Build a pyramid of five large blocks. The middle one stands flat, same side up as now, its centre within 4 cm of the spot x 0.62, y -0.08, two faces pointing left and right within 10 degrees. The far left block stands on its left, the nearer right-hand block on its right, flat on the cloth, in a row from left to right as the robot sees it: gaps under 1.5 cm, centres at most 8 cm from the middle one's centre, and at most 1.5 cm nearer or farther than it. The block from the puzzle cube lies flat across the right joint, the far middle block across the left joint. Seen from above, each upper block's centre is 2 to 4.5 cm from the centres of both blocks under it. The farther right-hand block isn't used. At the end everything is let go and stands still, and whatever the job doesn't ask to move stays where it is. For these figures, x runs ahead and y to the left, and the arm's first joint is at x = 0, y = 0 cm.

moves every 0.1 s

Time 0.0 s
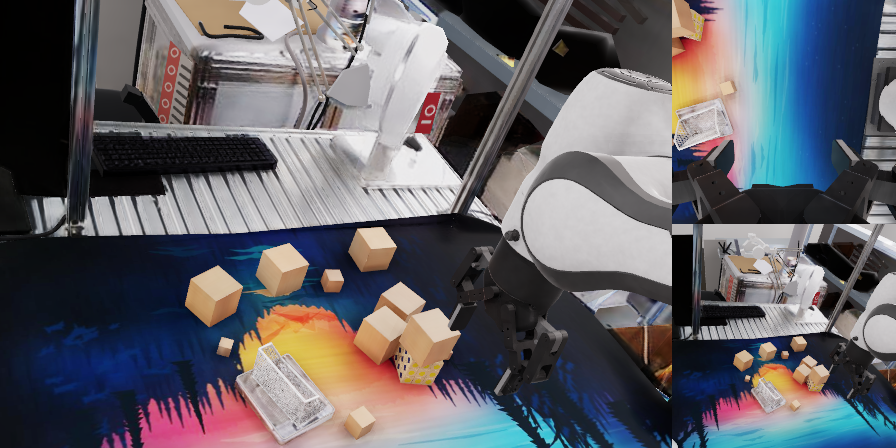C534 R577625379501600497543496410085e625537275

R501504512500499500500
R503507524501498500500
R505512538501496500500
R508516547500495500500
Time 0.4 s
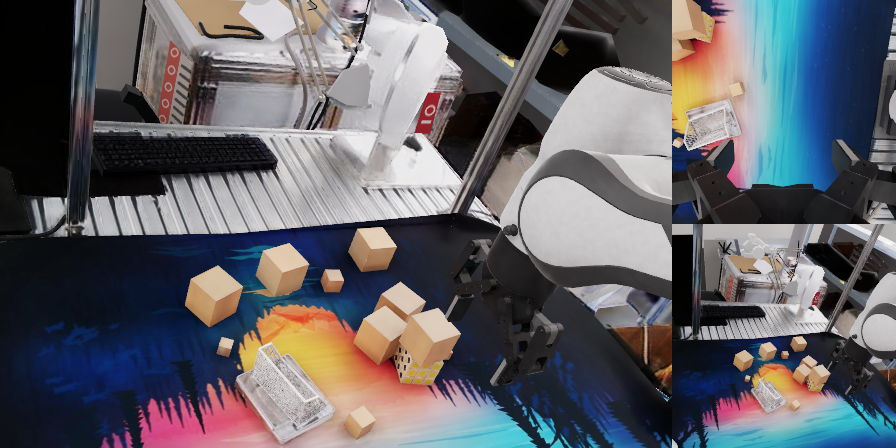C534 R576626385500600499544500410085e624536278

R509519552499494499500
R508516542498495498500
R507517543498494498500
R506517545498494498500
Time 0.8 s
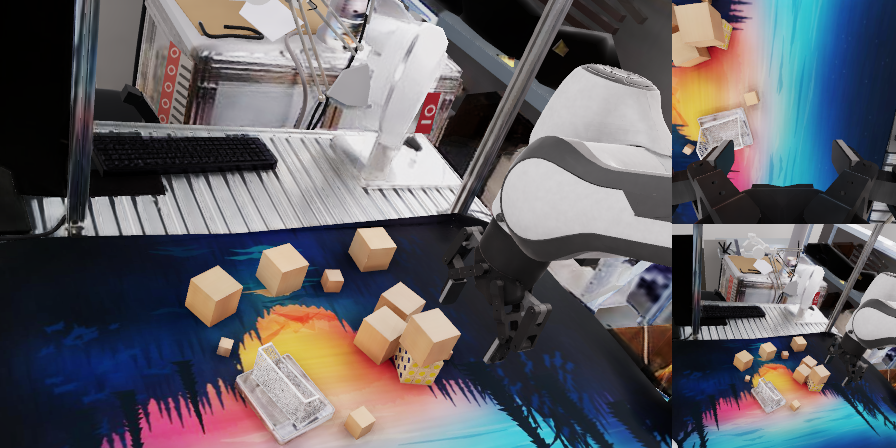C534 R578630396499600499547500412085e619532289

R507517550499493499500
R508515542499494498500
R508517543499493498500
R508519545499493498500
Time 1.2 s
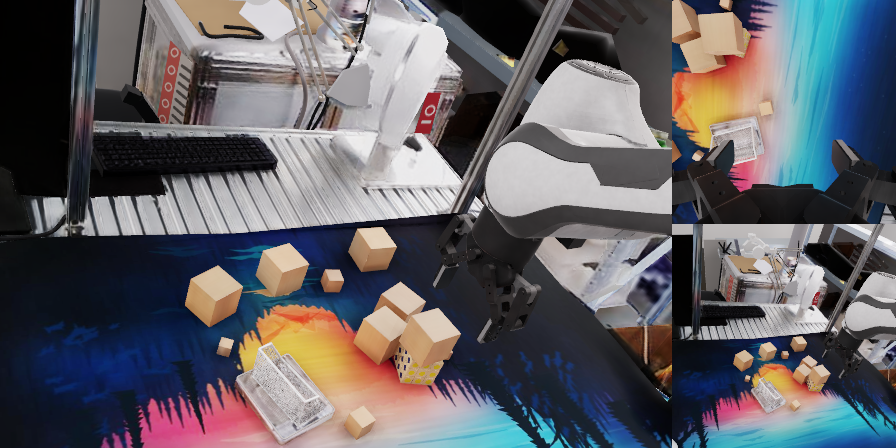C534 R579634408499600499552500414085e615530301

R508520549500492499500
R507517542499493499500
R507519543499493499500
R506520545499492499500
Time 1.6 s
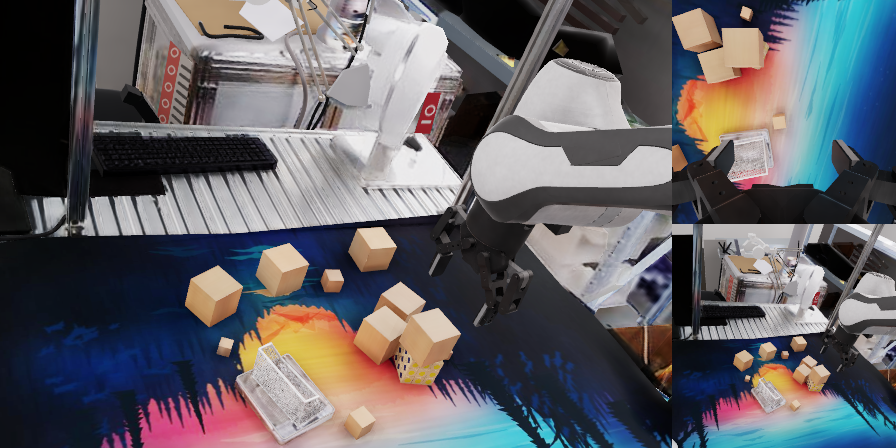C534 R581638419500600500557500418085e611530312

R506521549499492499500
R504519541498493500500
R504521542498494500500
R503522544498493500500
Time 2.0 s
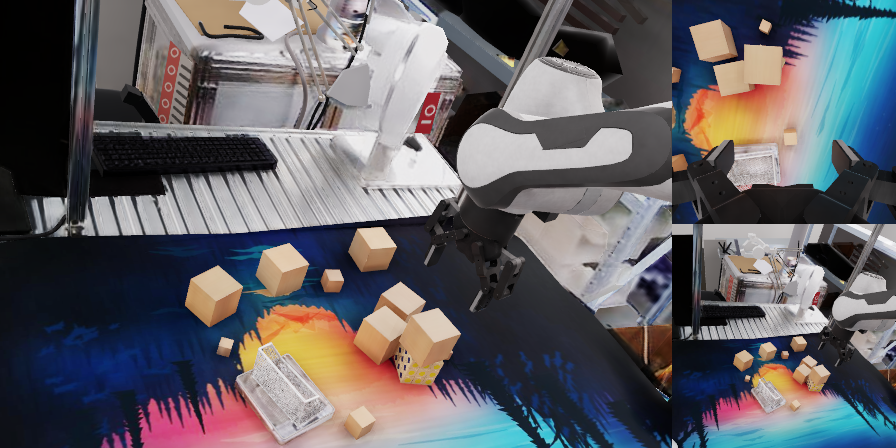C534 R582642430501600500562500421085e607532323

R504524549499492501500
R503521541499494501500
R504523543498494501500
R504525544498493501500
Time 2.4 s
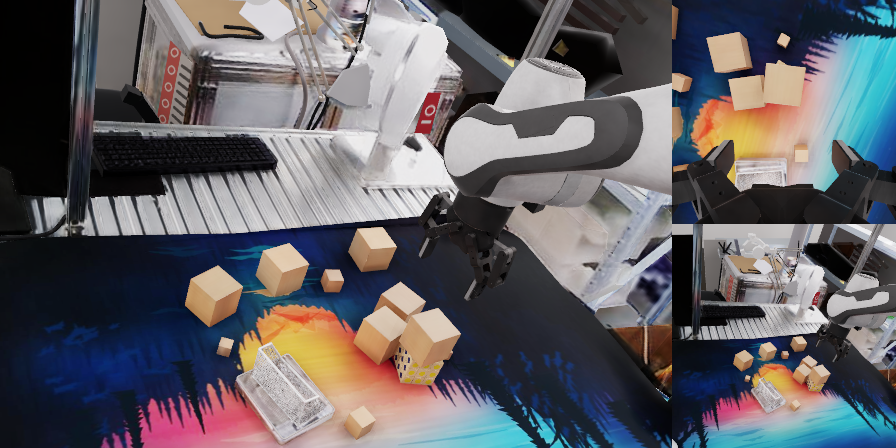C534 R584647441501600500566499425085e603535333

R503526548499492501500
R503523541499494501500
R503526542499494500500
R503528543499494501500
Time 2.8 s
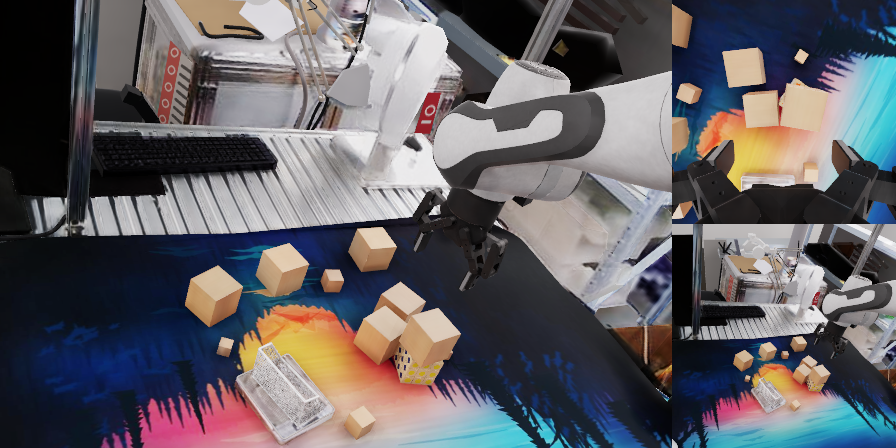C534 R585652451501600500570499429085e600540344

R503530547499493501500
R502526540499495501500
R502530540499495501500
R500532539499495501500
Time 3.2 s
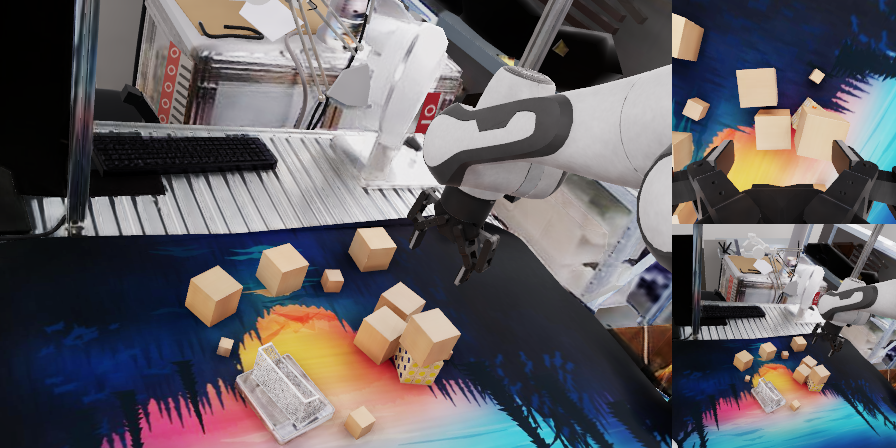C534 R586659462502600500573499432085e598546353

R500533538499494502500
R499531535499495502500
R499531529499496502500
R499528523499497502500
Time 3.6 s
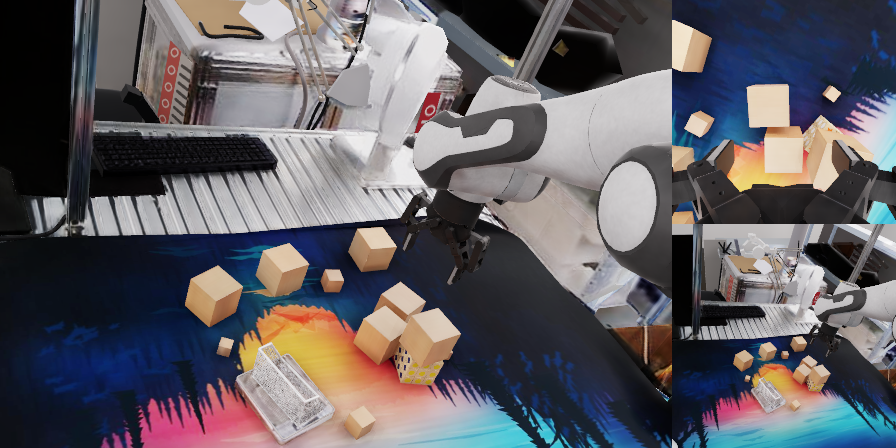C534 R587666469502600500576498435085e597553361

R498525518499498502500
R497521515
R497518513
R497516511
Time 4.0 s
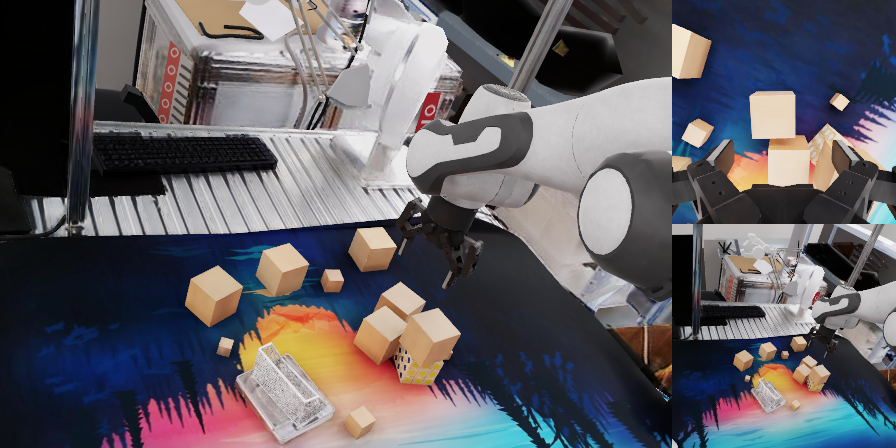C534 R587671472502600499576498435085e596557365

R497516510
R498516510
R498516509
R498513508
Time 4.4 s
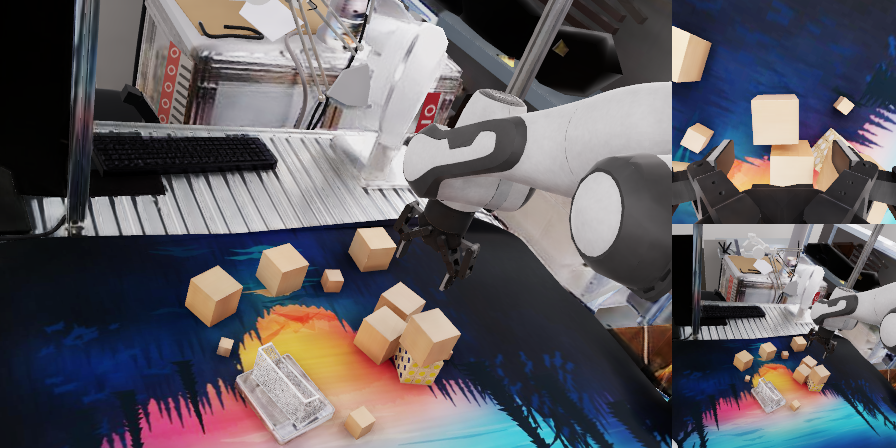C534 R587673474502600499576497435085e596559367

R497511507
R497508506
R497507505
R497506505
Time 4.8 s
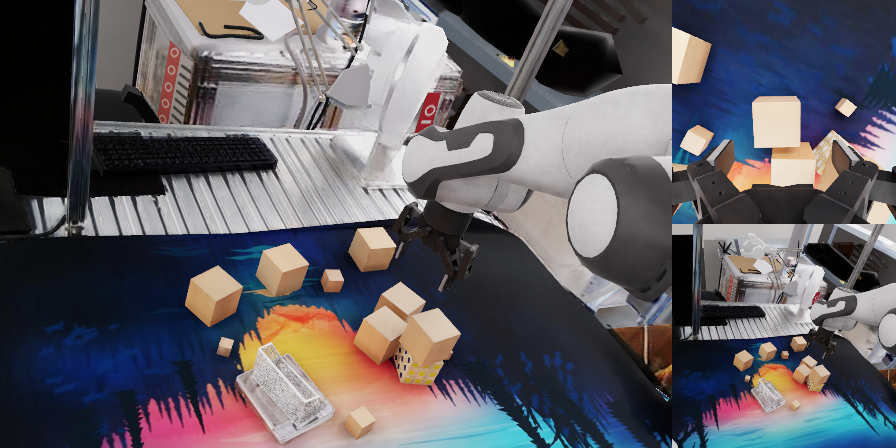C534 R587674474503600499576498435085e596560367

R497506504
R498506504
R499505503
R500503502
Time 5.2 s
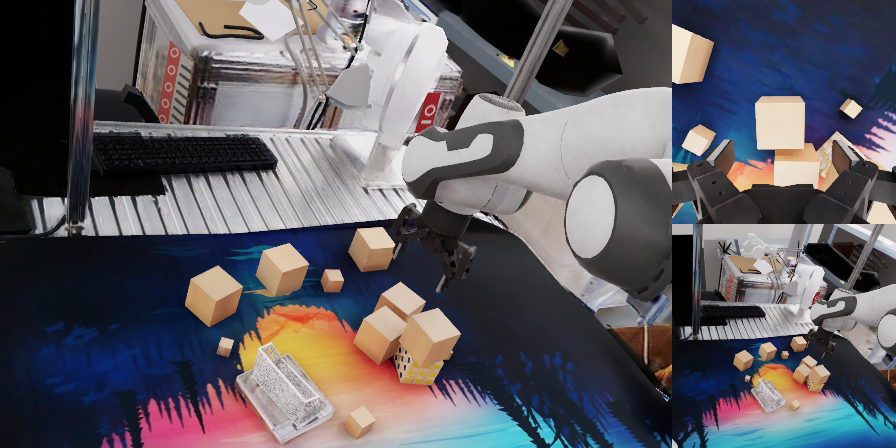C534 R587676475500600499577499436085e596561368

hold
hold
R499498499
R499498499
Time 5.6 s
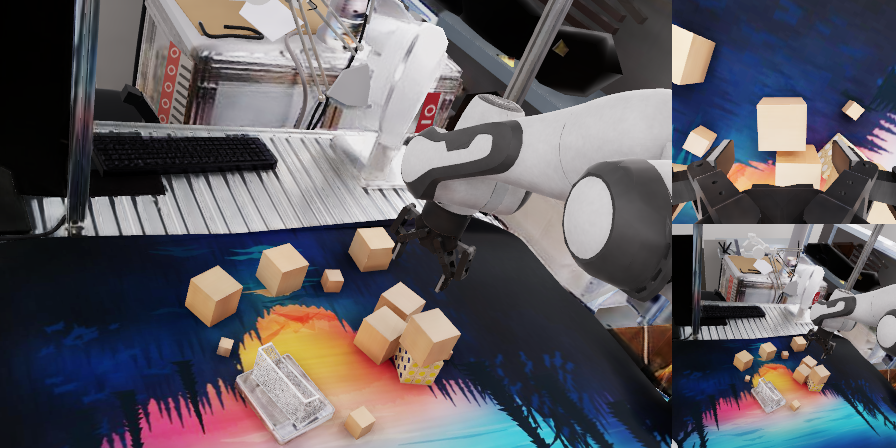C534 R587676476500600499577499436085e596562369

hold
R500499498
R500499498
R500499498
R500499498
R500499498
R500499498
R500499498
R500499498
R500499498
R500499498
R500499498
R500510498
R499522499
R499533499
R499541501
R499535503
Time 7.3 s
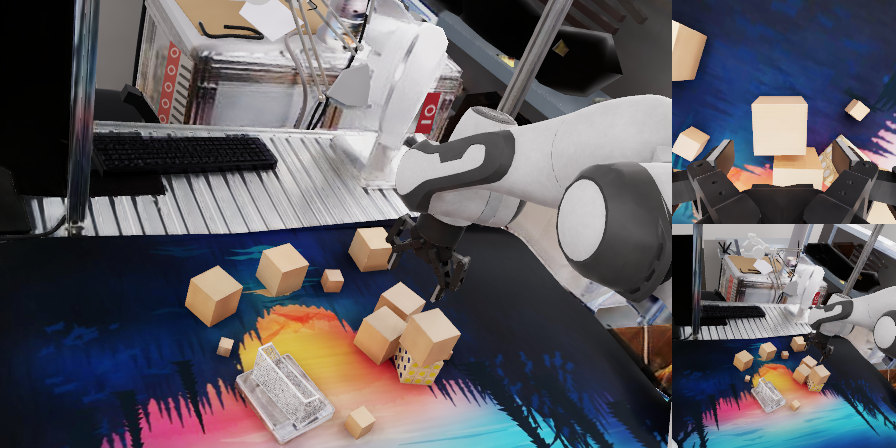C534 R586682474501600498577498436085e596563370

R500533504
R500529505
R499526506
R499522506
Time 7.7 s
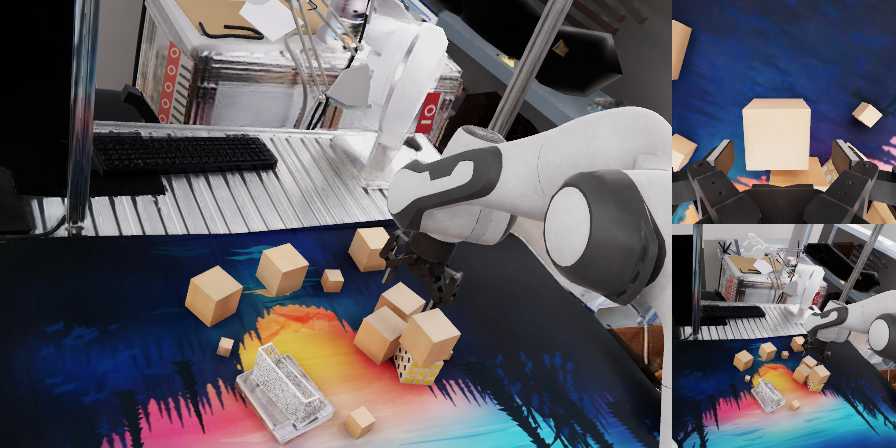C534 R586690474501600498577498436085e595567372

R499520506
R499517506
R500516507
R500516507
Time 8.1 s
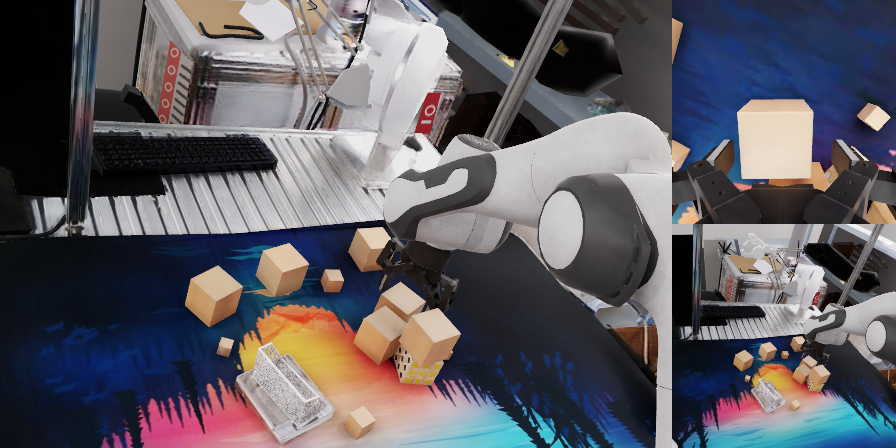C534 R586693474501600498577498436085e595568373

R500517507
R499517508
R499515508
R499512508
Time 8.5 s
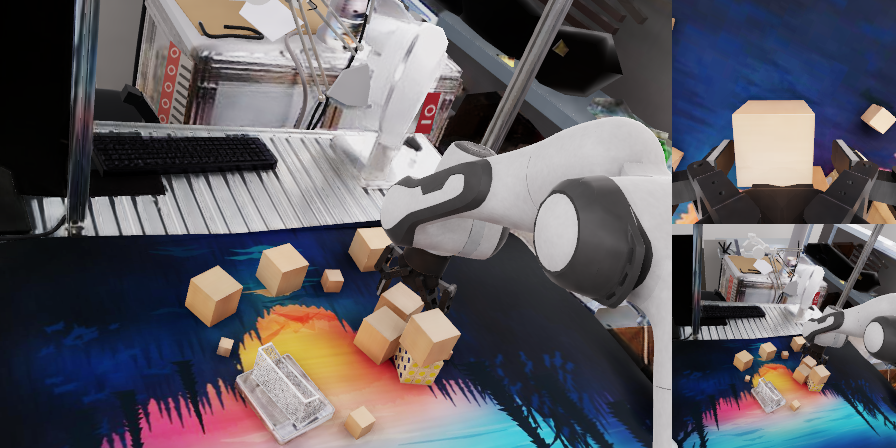C534 R586696473501600498577498436085e595570374

R499509509
R500507509
R500506509
R500507509
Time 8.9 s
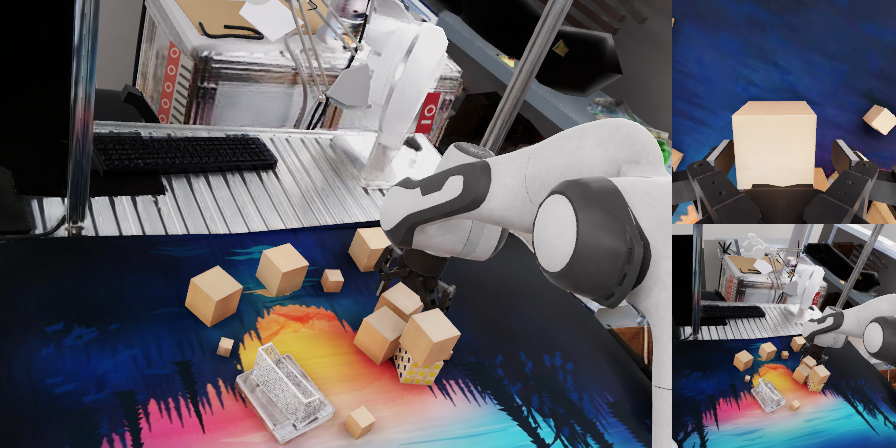C534 R586696474501600498577498436085e595570374

R500506508
R500506506
R500504504
R499501502
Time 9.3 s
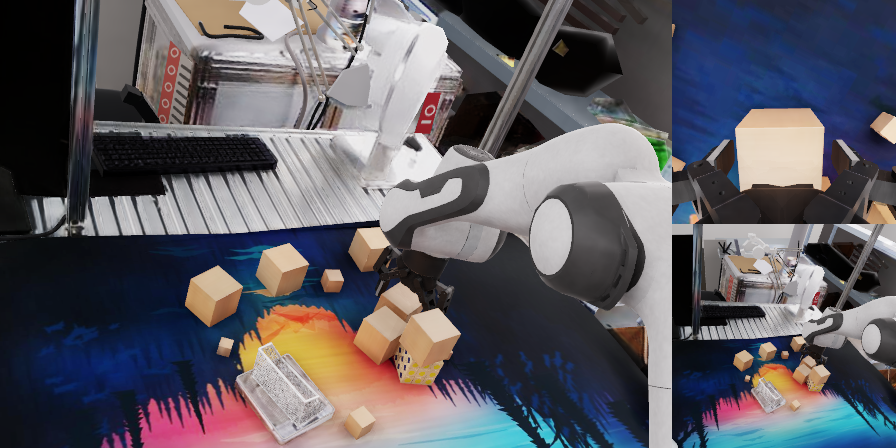C534 R586698475500600499576499435085e595572376

hold
R499498499
R500498498
R500498498
R501498497
R501498497
R501498497
R501498497
R501498497
R501498497
R501498497
R501498497
R501499497
R501499497
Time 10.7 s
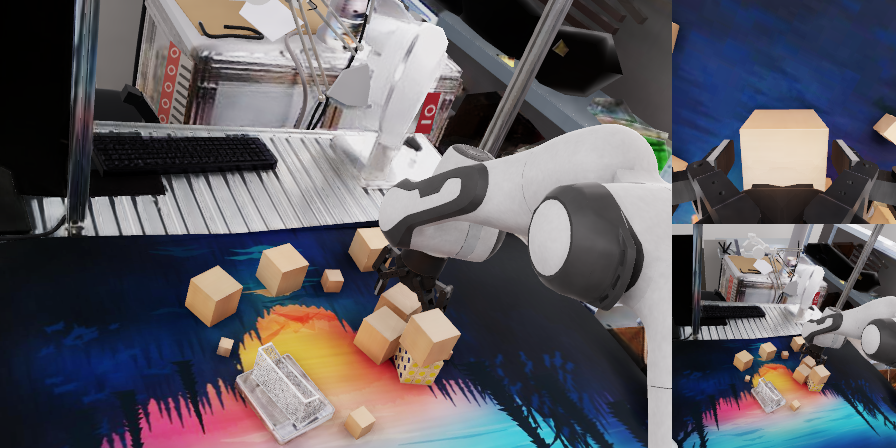C534 R586698476500600499577499436085e595573376

R500499497
R500499498
hold
hold
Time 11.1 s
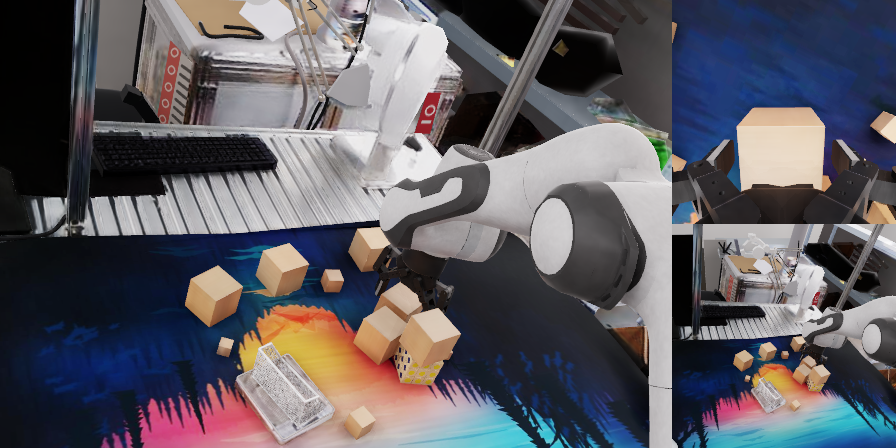C534 R586698475500600499577499436085e595572376

hold
hold
hold
R500500501500500500460
R500500501500500500460
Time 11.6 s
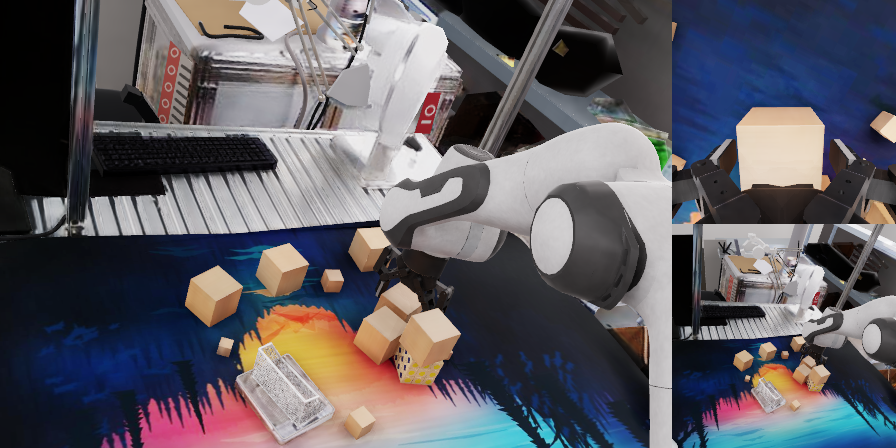C534 R586698475500600499577499436077e595572376

R500500501500500500460
R500500501500500500460
R500500501500500500460
R500501500500500500460
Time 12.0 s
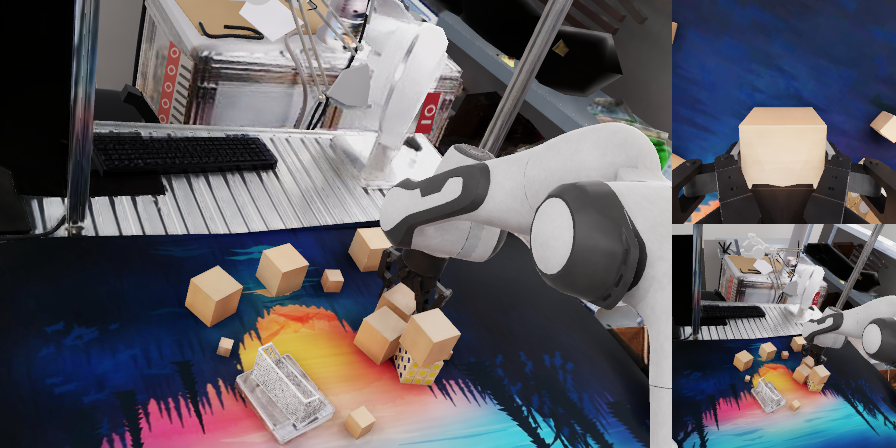C534 R586698475500600499577499436057e595572375

R500501500500500500460
R500501501500500500460
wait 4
R501493501
R501486502
R507482509500508500490
R513478514500516500490
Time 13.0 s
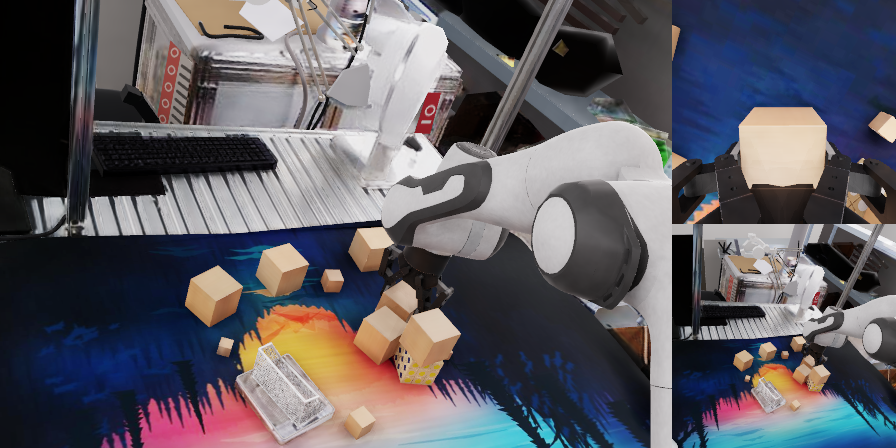C534 R587696476500600499575500434057e595571375

R512481513499515499490
R513486515499519499490
R511492515499520499490
R509496515499519500490
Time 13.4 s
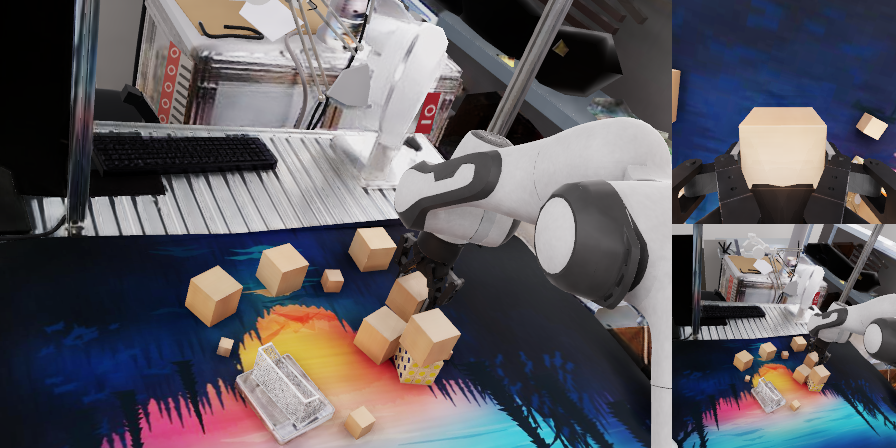C534 R591692479500600499565499424057e596571375

R508502515500516499490
R506506515500513499490
R505509514499511499490
R504510513499510499490
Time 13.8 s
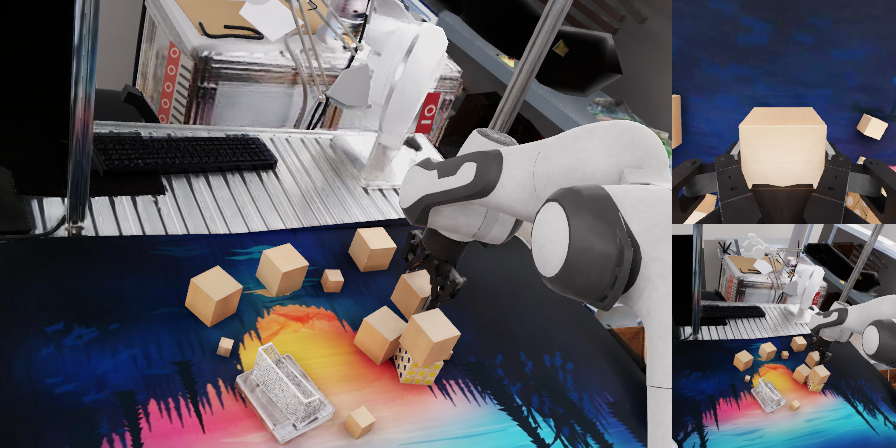C534 R593692481500600499554499416057e596573376

R505510513499509499490
R505509514500509499490
R505507512500508499490
R503505511500506500490
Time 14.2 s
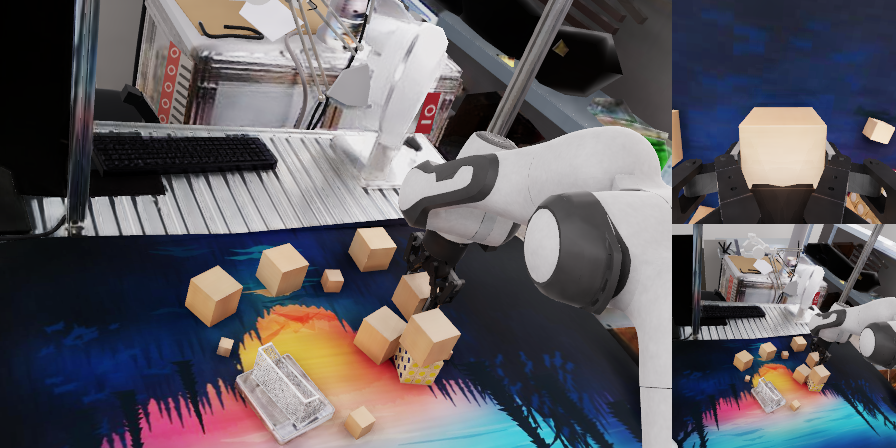C534 R594694483500600499550499413057e596576378

R502503509500505500490
R501502508499504500490
R501502507499503499490
R501502507499503499490
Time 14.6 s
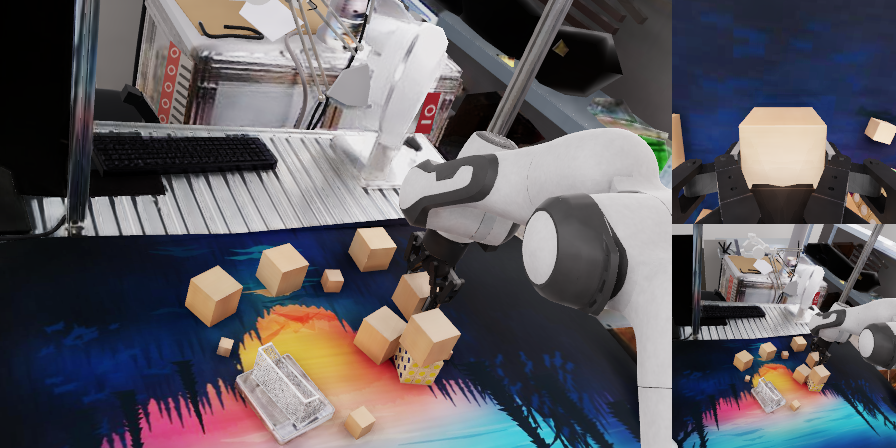C534 R594694484500600499548499412057e596577378

R501502506
R502502504
R502502502
hold
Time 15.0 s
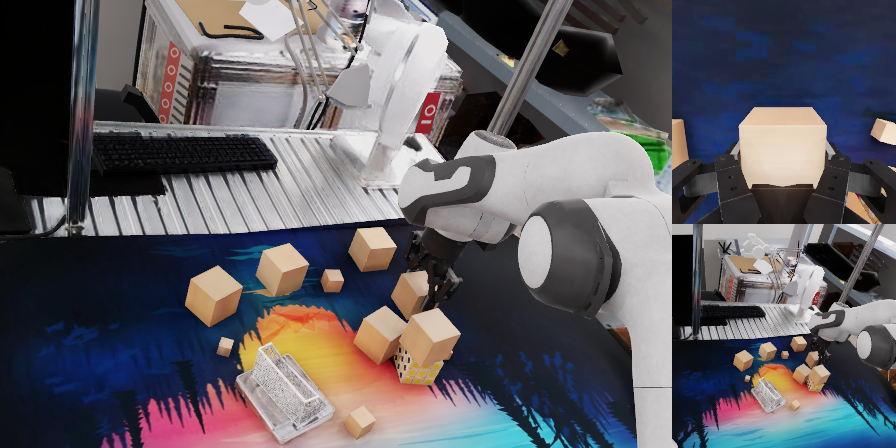C534 R594695485500600498546499411057e596579379

hold
R501498499
R501498499
R500498499
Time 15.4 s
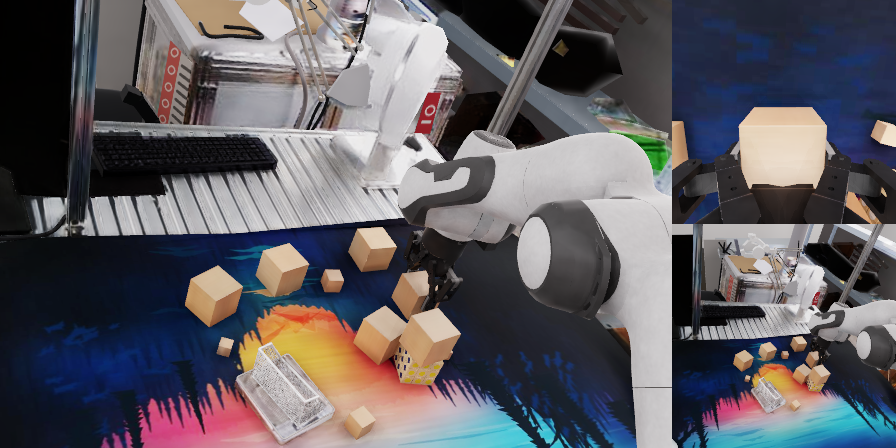C534 R595695485500600498546499411057e596579379

R500499498
R500499498
R499499498
R499499498
R499499498
R499499498
R499499498
R499499498
R499499498
R499499498
R499499498
R499499498
R497501497
R496502496
R494504495
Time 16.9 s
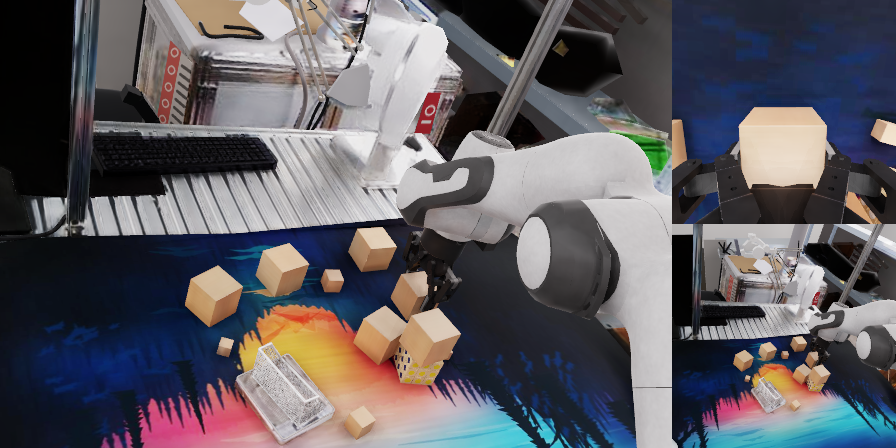C534 R594695485500600498546498411057e596579379

R495503496
R497504498
R499505499
R501506501
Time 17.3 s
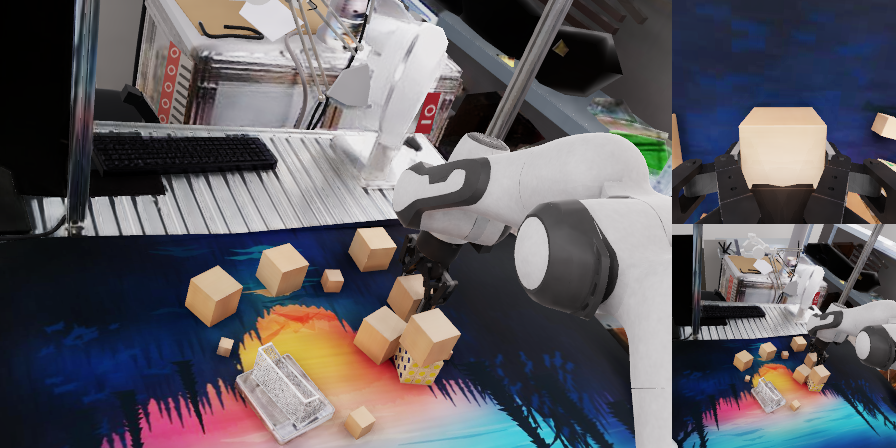C534 R593696484500600497547497412057e596579379

R501507501
R501506502
R501505503
R501504504
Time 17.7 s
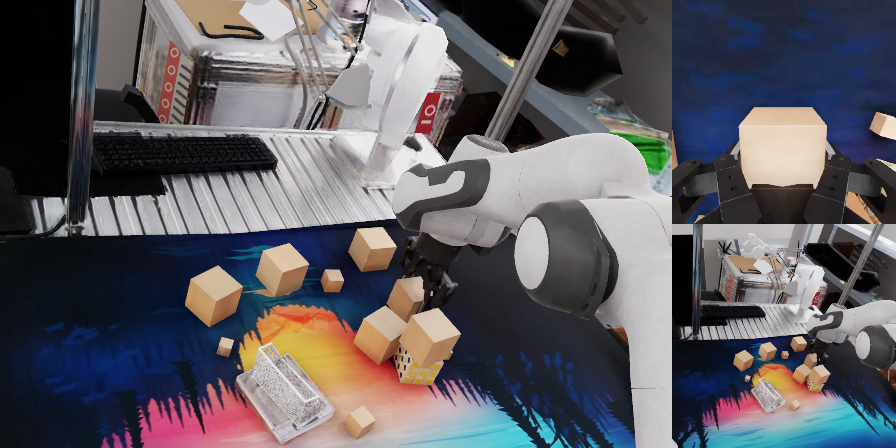C534 R593697483501600496546497412057e596579379

R501504505
R501504504
R501504504
R501503503
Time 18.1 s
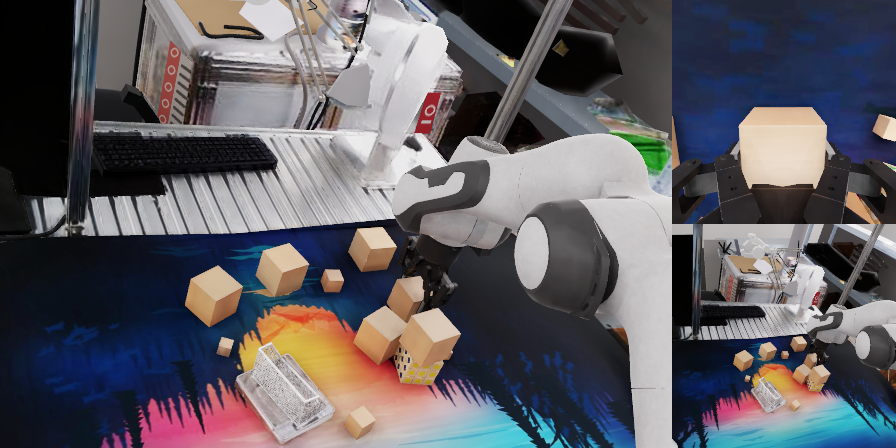C534 R593697484501600498546498411057e596579379

R500503502
R500502502
R500502502
R500501501
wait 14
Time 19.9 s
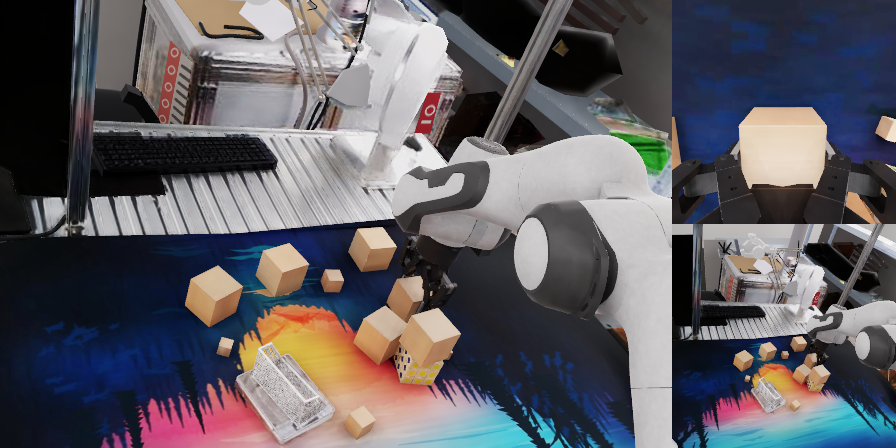C534 R593698484500600499546499411057e596579379

hold
R500501500500500500528
R500500500500500500528
R500493500500500500528
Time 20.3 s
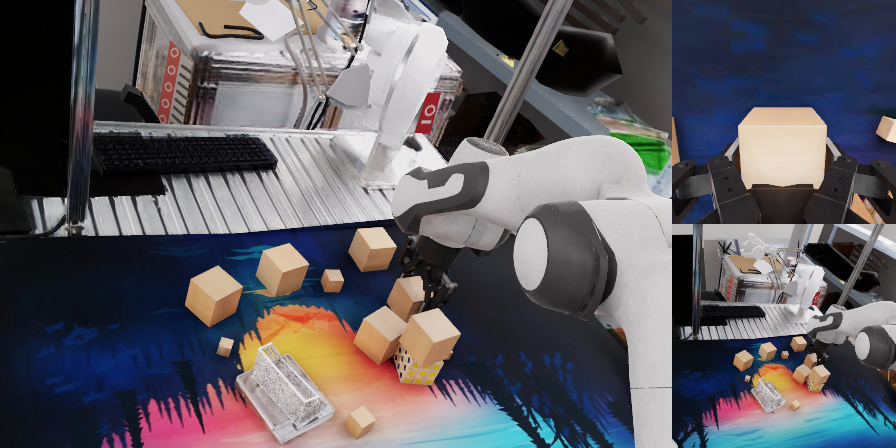C534 R593698484501600498546498411068e596579379

R500484500500500500521
R499473500500500501512
R498464499
R492461491500507500500
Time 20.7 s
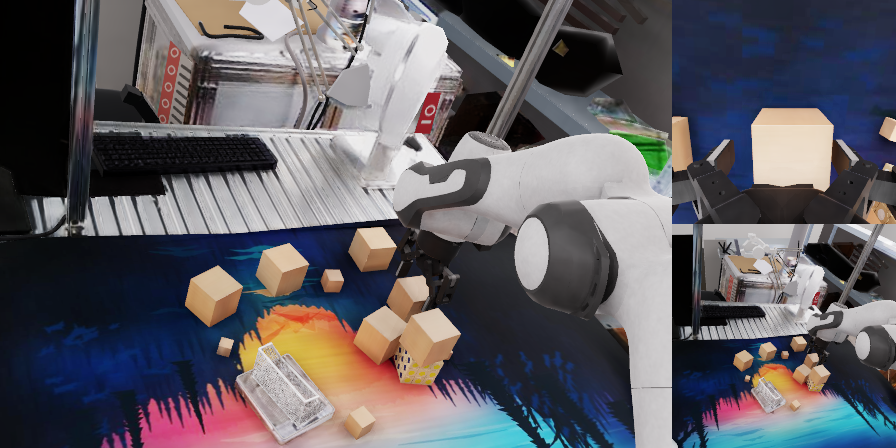C534 R593695486500600500546500411085e596579379

R486459483499513499500
R483465475499520497500
R482471467498524496500
R484478463498527496500
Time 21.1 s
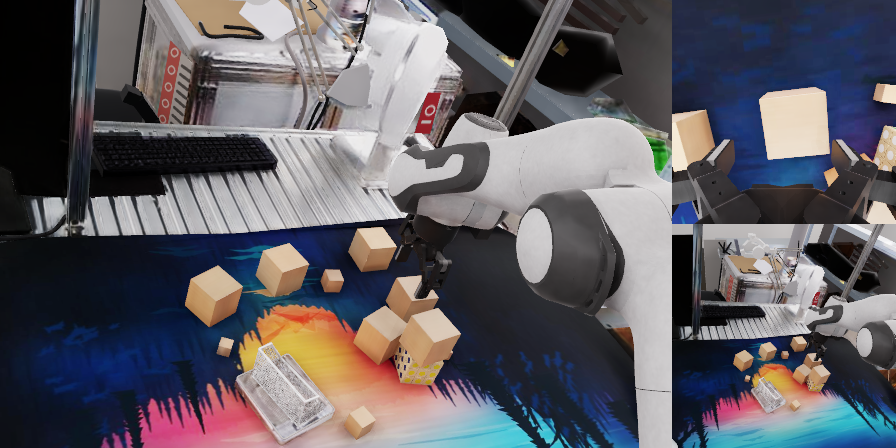C534 R587688485501600502529501404085e593574376

R487482462498528496500
R491484463498529496500
R493484465498529496500
R494485466498529496500
